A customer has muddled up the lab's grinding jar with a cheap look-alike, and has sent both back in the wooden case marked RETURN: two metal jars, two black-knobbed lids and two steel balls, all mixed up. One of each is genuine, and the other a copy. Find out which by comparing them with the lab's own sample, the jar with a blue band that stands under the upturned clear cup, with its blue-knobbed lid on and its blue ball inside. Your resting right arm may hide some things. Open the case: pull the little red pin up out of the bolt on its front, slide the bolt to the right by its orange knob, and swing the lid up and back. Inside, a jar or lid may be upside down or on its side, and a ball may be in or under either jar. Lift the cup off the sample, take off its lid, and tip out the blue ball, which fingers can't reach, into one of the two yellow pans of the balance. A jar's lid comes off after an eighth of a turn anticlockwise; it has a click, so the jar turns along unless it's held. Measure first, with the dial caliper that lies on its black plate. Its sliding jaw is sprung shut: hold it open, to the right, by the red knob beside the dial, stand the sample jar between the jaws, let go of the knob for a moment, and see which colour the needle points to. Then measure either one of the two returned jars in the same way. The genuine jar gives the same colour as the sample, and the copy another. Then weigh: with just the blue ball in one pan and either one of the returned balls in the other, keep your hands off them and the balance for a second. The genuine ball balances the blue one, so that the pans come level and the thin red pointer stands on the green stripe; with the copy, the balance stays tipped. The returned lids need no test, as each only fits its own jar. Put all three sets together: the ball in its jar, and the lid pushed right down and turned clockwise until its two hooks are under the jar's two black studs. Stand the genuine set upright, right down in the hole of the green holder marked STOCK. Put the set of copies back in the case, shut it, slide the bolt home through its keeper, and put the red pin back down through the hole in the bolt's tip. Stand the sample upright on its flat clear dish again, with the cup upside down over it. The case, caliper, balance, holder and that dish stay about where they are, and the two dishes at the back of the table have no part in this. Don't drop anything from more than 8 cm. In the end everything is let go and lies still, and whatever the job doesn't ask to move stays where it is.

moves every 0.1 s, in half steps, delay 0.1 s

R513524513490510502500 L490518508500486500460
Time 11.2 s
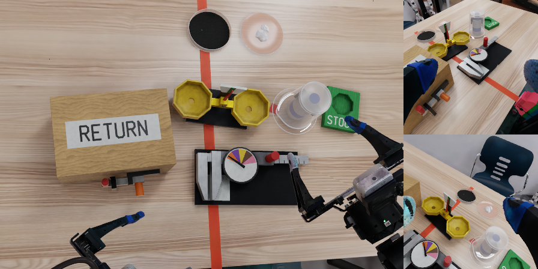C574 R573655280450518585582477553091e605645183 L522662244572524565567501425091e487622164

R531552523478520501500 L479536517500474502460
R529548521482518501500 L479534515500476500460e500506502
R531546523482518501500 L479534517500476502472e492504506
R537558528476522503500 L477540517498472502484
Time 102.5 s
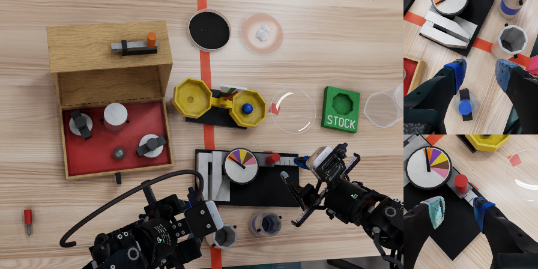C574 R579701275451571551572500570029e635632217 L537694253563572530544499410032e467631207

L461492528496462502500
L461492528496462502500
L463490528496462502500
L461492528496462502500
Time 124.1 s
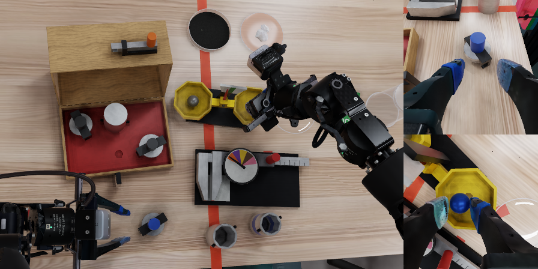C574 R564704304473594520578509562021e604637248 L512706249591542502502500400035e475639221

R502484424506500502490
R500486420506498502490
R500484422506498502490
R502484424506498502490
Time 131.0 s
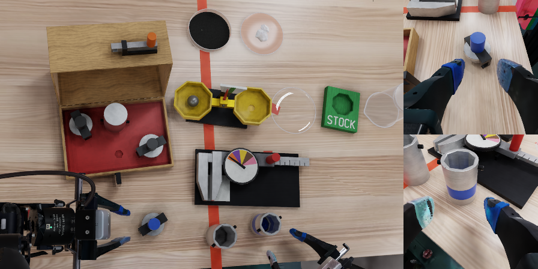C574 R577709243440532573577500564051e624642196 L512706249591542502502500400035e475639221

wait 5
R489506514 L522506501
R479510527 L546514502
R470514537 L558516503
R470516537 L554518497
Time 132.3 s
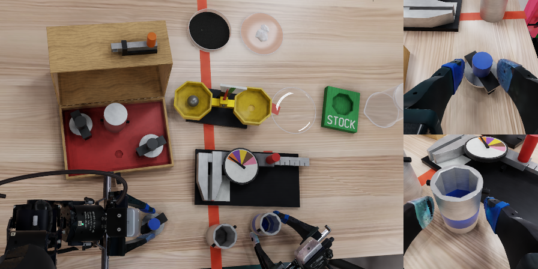C574 R570712251439530573577500564045e619646200 L523710250590543502501501400035e479642221

R500504498500500500461 L500502496
R500504498498500498461
R500504500498500498461
R502496498 L502502498500498500465
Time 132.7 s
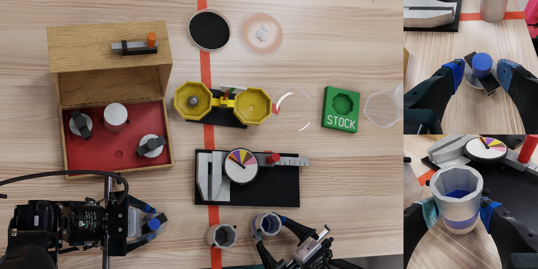C574 R570712251439530574577500564039e618646200 L523710250590543502501501400035e479642221

R502488498 L502500498500500500465
R502466500 L500500498500500500479
R504446500 L500500498500500500481
R481442519 L500494498500500500481
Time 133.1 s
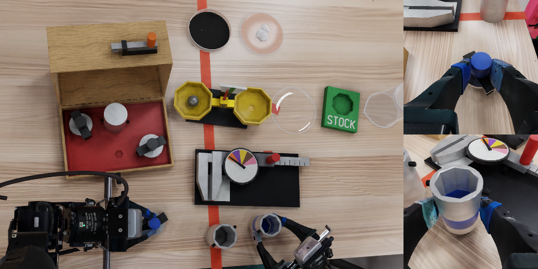C574 R569709250439533572576500564039e621645199 L523710249590543502502501400020e479642221

R460448536 L500488498500500500481
R452450544504500504490 L498486502
R452448548506500504490 L496480502
R452450548506500504490 L498472502
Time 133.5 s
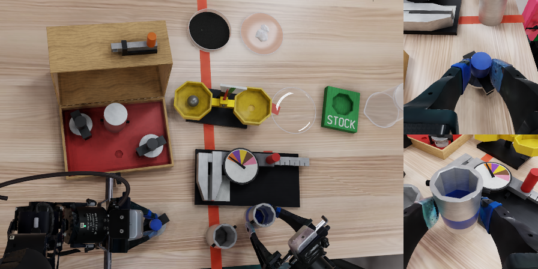C574 R564702254439534572576501565039e624642199 L524709249590543502502501400020e478641220

R452450546506500504490 L498470500
R450464546506502504490 L509454512496492496490
R448478548506502504490 L519440525494484492490
R448486548 L521434531494482490490
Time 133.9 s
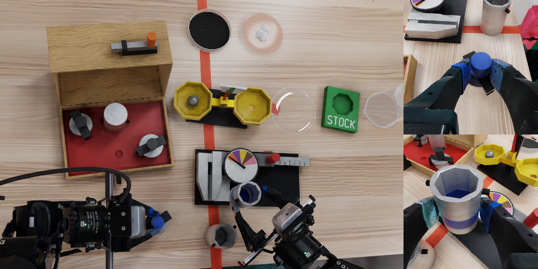C574 R554695264439533572577500564039e622645203 L525701251591542505506499400020e472637217

R471490531 L521436527492482492490e472466495
R491492514 L521434529494482492490e472462499
R502496504 L521436525494484492490
R500494504 L523434531496482492490
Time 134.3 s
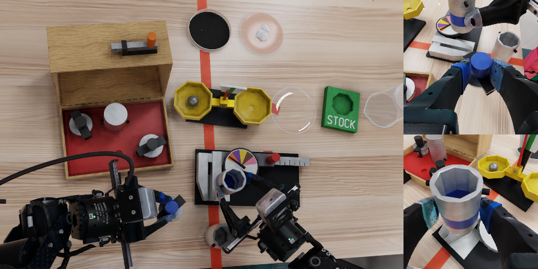C574 R549695268439532573577500564039e618648206 L529689256592537515520491402020e467631214

R500494504e496502492 L522432533494482492490
R500494504e496502492 L523436529494482492490
R500496502 L537446528494480490490
L551456524492478490490e498494508
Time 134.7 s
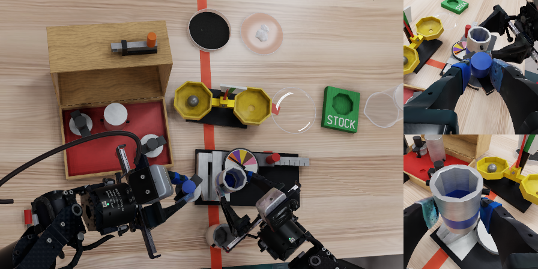C574 R549694269439531573577499564039e617648205 L534677263590533527533486407020e465627213

L549462518492482490490e502500510
L549476512494488492490
L547490512496488494490
L546492508498490494490
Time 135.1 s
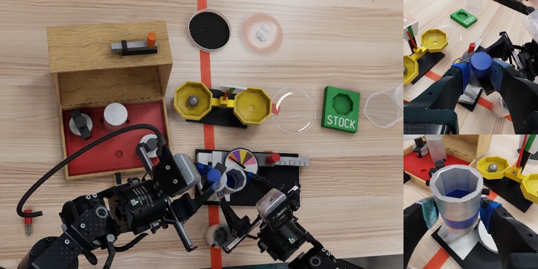C574 R549694269439531573577500564039e617648205 L541672266588531536543479412020e465627214

L536494508498492494490
L528496505496492496490
L522498503496494496490
L520498501498496496490
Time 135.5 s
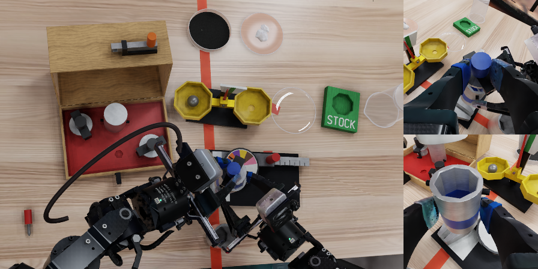C574 R549694269439531573577500564039e617648205 L549671269586528542549477416020e468632215

L512500501
L504506498
L502512498
L502516498
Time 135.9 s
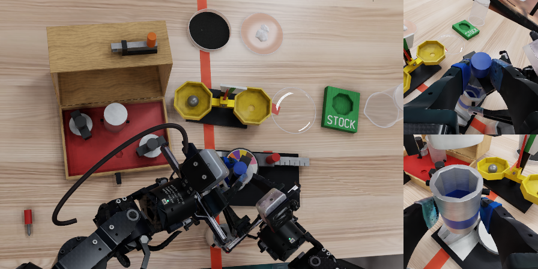C574 R549694269439531573577500564039e617648205 L551671269586527543550476417020e469633215

L500516498
L500510498
L500504498
hold
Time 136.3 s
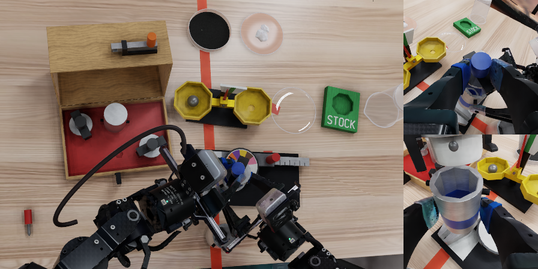C574 R549694269439531573577500564039e617648205 L551673270586528544550476417020e470634215

hold
L502506496
L502512494498498500490
L502516492
L500512494
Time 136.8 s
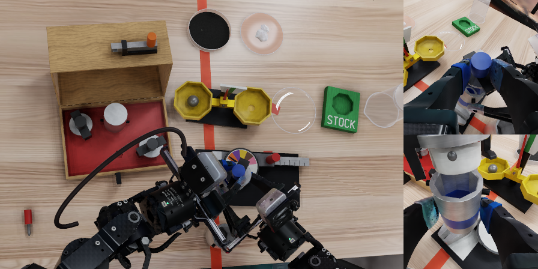C574 R549694269439531573577500564039e617648205 L551674269586528544550475417020e470635215

L498512498
L500514500
L500514502
L498512502
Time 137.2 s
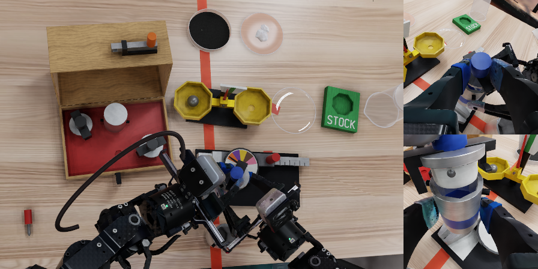C574 R549694269439531573577500564039e617648205 L551676268585528544551475418020e471636215

L494508502
L490506504
L494508502
L496510502
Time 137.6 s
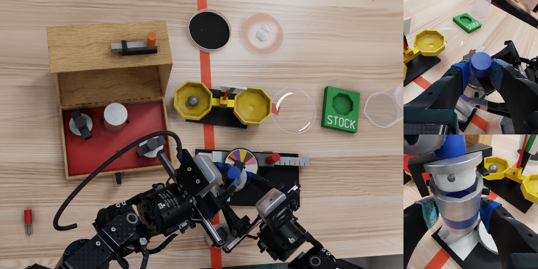C574 R549694269439531573577500564039e617648205 L551677269586527544550474418020e471636215

L500514500507498512490
L504514498513498525490
L504512498511498525490
L506508498511498521490
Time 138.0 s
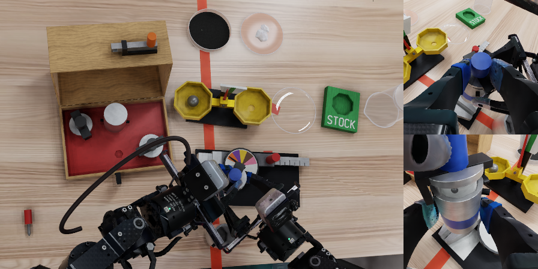C574 R549694269439531573577500564039e617648205 L551680268583532546552484416020e472636215

L508510496511498523490
L508512496511498525490
L506508496505500516490
L502504498
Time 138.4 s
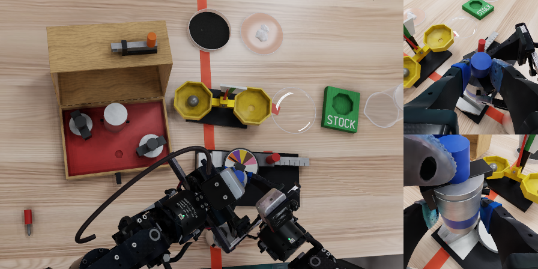C574 R549694269440532573577500564039e617648205 L553681268577541549555498416020e472637215

hold
L500504498
L500504498
L500504498
L500502496
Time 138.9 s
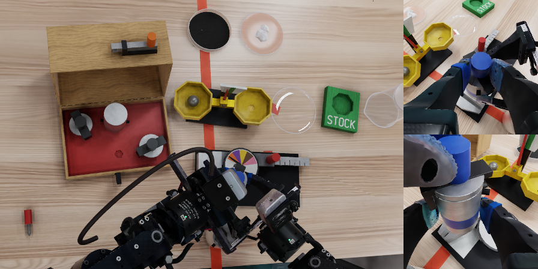C574 R549695268440532573577500564039e617648205 L553682268576542549555499416020e472637215

hold
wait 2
R498498500500486500490 L500504498502514498490
R496498498500472500490 L500504498502528498490
R498496502502466500490 L500504498502534498490
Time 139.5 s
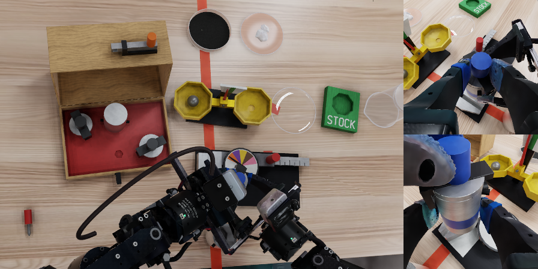C574 R549695268435532569573500569039e619647206 L553682267579541545549499413020e472637216

R498494504502468502490 L500502498502534500490
R498496504502468502490 L498500500500532500490
R498496504502468502490 L500500500500532500490
R500496506500482500490 L500500502500518500490
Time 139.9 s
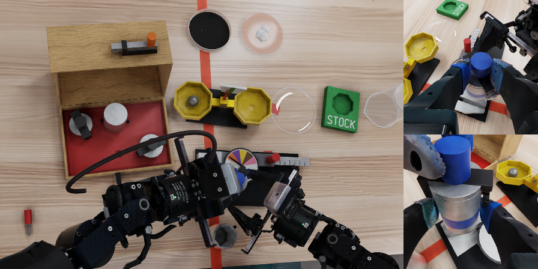C574 R548695267420532551554500584039e622645212 L553682266588541524527499404020e472635221

R500496506 L502502500500506500490
hold
L500502496
L500502496
L500502496
hold
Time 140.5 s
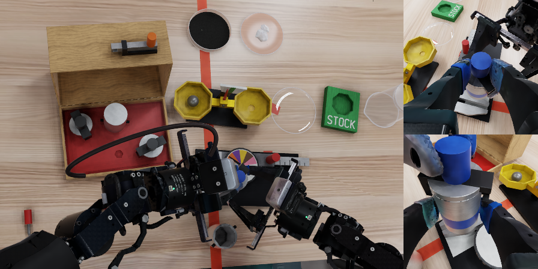C574 R549695268418532547549500587039e623645214 L553681267589540521523500403020e473635223

hold
hold
hold
L500500500500502500531
L500500500500502500531
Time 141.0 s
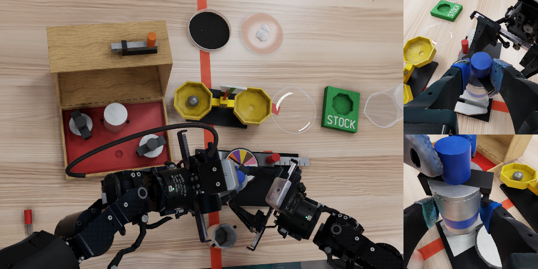C574 R548695268418532547549500587039e623645214 L553681267589540520522500402020e473635223

L500498504502498498524
R504504502 L498498508502496500506
R504504502 L498498508
R504506500 L500496504
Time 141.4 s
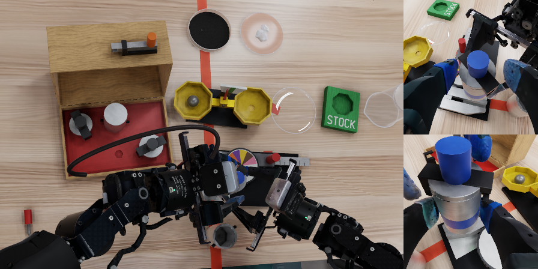C574 R548694267417531546548500588039e623645214 L553682266589541518520500402049e473635224

R504506500 L500496504
R504506500 L496482502
R502506500 L494468500
R502504500 L488454497
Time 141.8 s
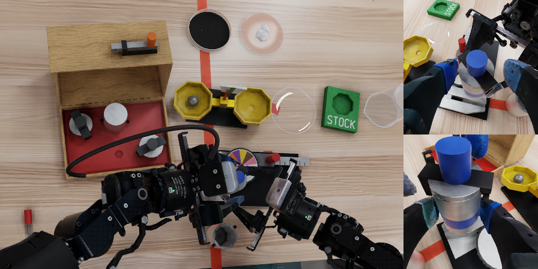C574 R548694268417532546549500587039e623645214 L553681266589541518520499402049e472634223

L488444497
L486438499
L488440497
R525500515500510500490 L478472509496492506509
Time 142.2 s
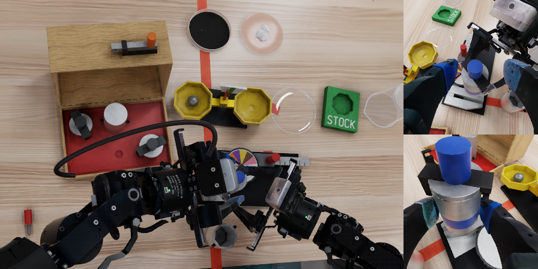C574 R548694268417532546549500587039e623645214 L550671265589542519521499402049e468629221

R553498532500520500490 L469502519489482512509
R560498539500522498490 L469514521489480512505
R562500537498522496490 L469514521491482512500
R562498539498522498490 L467518520489480514500
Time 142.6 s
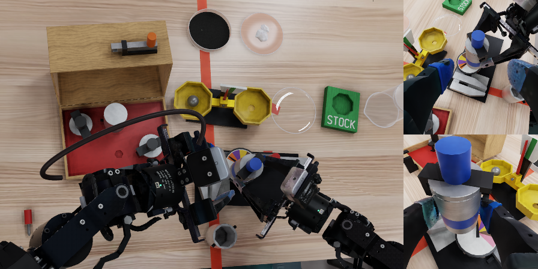C574 R556694274424532556560501580039e624643213 L544672268583549525532494405057e466626220

R558498535500520496490 L467516520489480512500
R560498537500520496490 L469514521489480512500
R564498539498522498490 L465518524487478513500
R562498537498520496490 L467514522489480512500
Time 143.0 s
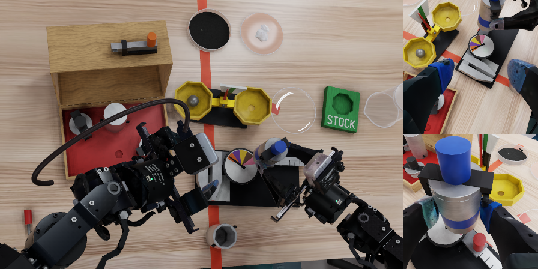C574 R567693281433533567571502570039e626642213 L538676272574559532546490412057e465625219

R560502539500520496490 L465514524489480512500
R560508543500524496490 L461518526489478514500
R554506543500522496490 L465516526491480514500
R544512550500522498490 L469516525489480514500
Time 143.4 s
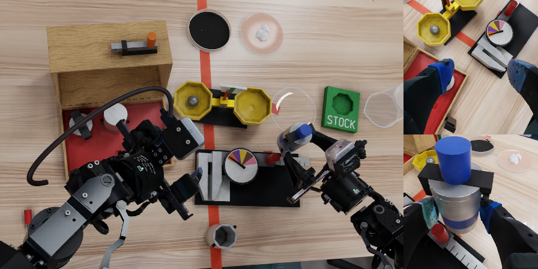C574 R579694289445536576581501558039e627641213 L531680276563569536559488420057e465624220

R535522558500524498490 L467516526487476513500
R531524556500522498490 L471514525490480510500
R529528555500522498490 L471514523492480510500
R527534559500524498490 L467518524489478514500
